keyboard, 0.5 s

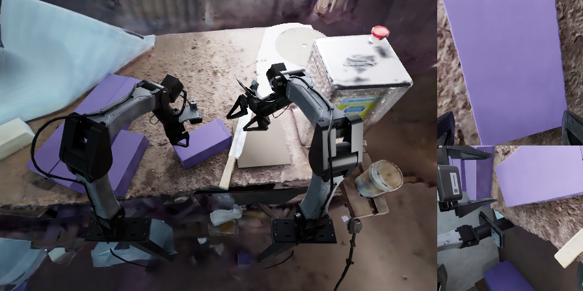R 63 688 481, -80 59 -14, 59 81 6, 98. L -135 775 481, 29 96 -2, 35 -13 -93, 81. Camera 885, 0 87 49, 100 1 0

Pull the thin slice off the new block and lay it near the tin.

L> d17 f1 w7 k3 q3 j5 z17
